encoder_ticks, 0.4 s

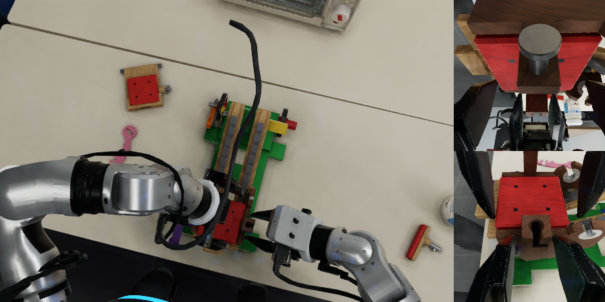R joints -51 -90 51 -28 67 5 44, 212 -68 123, 5 86 -51, 100 -6 -1, 30. L joints -113 50 -79 -18 95 -59 28, 217 -31 125, -2 -50 -87, 100 -5 1, 76. Camera 143 -40 808, 25 6 -97, 23 -97 0
1467,1020,2633,1732,2806,2107,2548,30,764,2620,1152,1843,3126,1378,2361,76

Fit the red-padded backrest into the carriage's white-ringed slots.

1467,1016,2632,1738,2807,2093,2557,31,766,2621,1155,1843,3126,1380,2367,77
